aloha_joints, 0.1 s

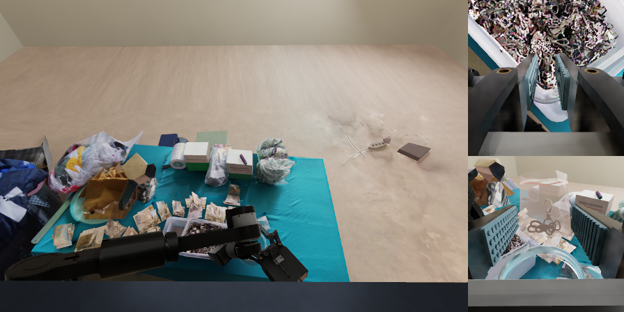R joints -79 55 -79 79 -51 -40, 420 -66 173, 82 54 -21, 55 -84 1, 52. L joints 45 110 -46 155 -84 63, 395 55 80, 32 27 -91, 65 -76 0, 17. Torso joints 42. Base. Camera 109 -2 908, 66 0 -75, 0 -100 1
[0.779, 1.917, -0.801, 2.703, -1.460, 1.095, 0.21, -1.380, 0.955, -1.372, 1.385, -0.890, -0.702, 0.61, 0.042, 0.000, 0.000, 0.000]

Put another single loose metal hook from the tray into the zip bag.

[0.780, 1.920, -0.794, 2.704, -1.456, 1.096, 0.23, -1.381, 0.956, -1.363, 1.379, -0.894, -0.693, 0.57, 0.042, 0.000, 0.000, 0.000]
